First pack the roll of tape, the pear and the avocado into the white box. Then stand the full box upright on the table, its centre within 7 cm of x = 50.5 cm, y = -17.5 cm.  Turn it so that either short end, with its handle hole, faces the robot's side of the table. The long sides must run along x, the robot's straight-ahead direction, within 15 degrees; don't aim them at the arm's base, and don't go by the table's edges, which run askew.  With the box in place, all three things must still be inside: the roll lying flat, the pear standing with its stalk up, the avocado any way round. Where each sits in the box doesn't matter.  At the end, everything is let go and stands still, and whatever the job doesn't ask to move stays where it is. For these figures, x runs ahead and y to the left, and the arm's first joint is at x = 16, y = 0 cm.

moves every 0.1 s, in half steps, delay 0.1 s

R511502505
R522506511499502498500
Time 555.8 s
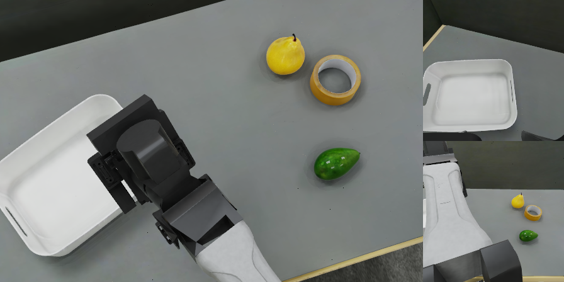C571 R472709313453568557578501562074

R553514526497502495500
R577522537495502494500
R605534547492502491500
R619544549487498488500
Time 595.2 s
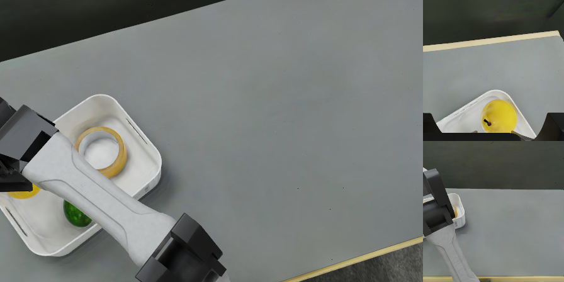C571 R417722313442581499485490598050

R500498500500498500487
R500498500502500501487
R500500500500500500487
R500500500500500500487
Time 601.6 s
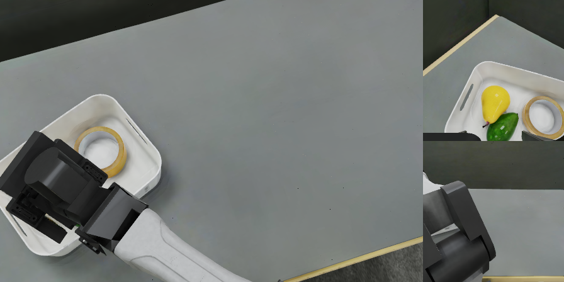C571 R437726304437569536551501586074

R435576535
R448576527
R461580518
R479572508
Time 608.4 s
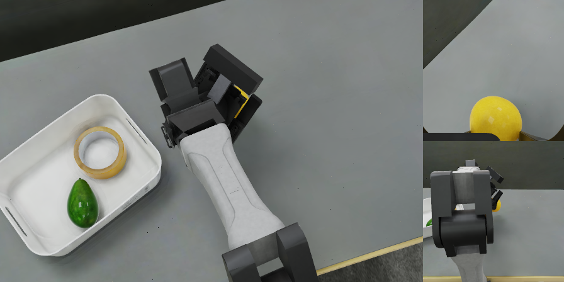C571 R506737347544569558577505436061

R516568488492508498490
R517570484490508497490
R517574484488508497490
R517572484488506497490
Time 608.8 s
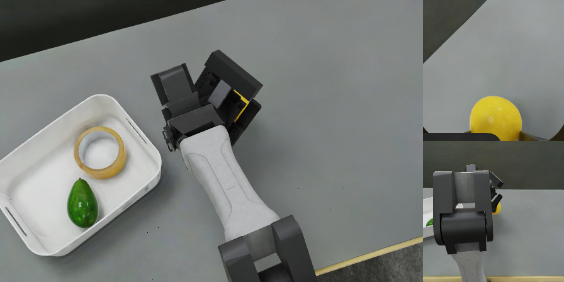C571 R506741347544568558576506435061

R518568482488506497490
R518556482488506497490
R518550482488506497490
R517546484490506497490
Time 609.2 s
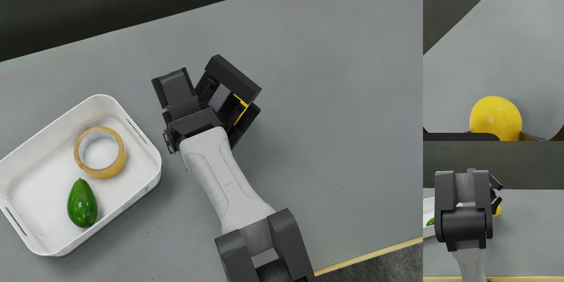C571 R506745347545569557576505435061

R517544484490506497490
R518544482490506497490
R518544482490506497490
R515538486490506497490
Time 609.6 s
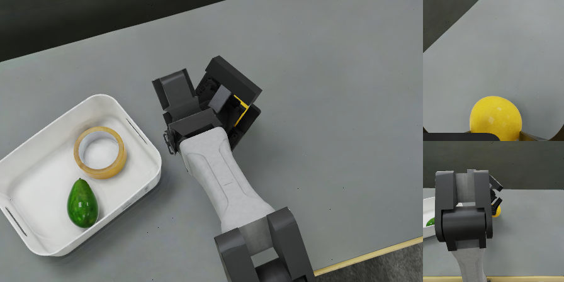C571 R507747346545569556575504434061

R509520492494504498490
R502506499
hold
hold
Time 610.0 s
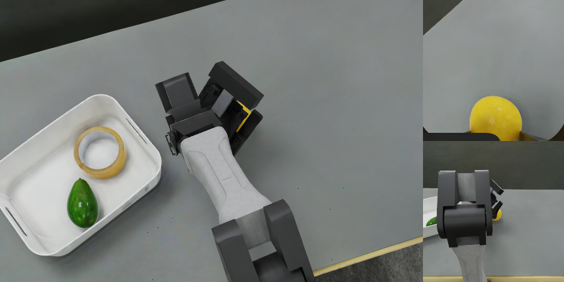C571 R508750345547570553574502433060

R502498499500500500514
R502498499500498500514
R502498499500498500510
hold
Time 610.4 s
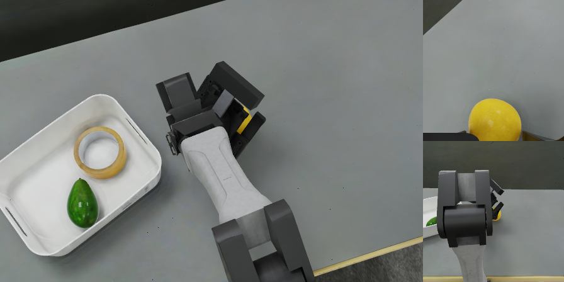C571 R509751345547570553574502432075

R498484499
R498474499
R498452501
R495428503
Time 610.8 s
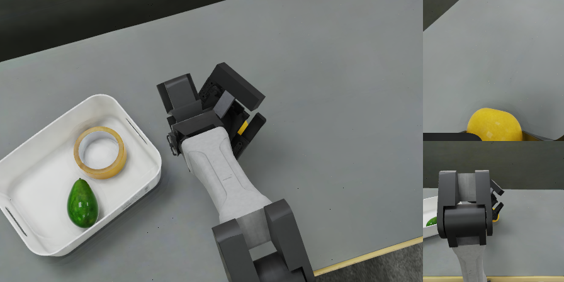C571 R509751344548571551573500432074

R474412509498494491500
R454402516494488484500
R437412517486482471500
R424440511474478459500
